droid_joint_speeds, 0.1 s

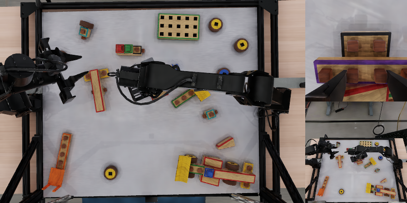R joints -8 130 113 -74 0 60, 61 -22 71, 0 0 -100, 37 -93 0, 45. L joints 24 48 42 -32 0 0, 113 202 203, 32 -73 -60, 91 40 0, 45. Camera 0 -11 858, 0 0 -100, -1 -100 0

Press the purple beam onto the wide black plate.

[0.27, 0.03, 0.20, -0.19, -0.04, 1.93, 1.00, 0.00, 0.00, 0.00, 0.00, 0.00, 0.00, 0.43]
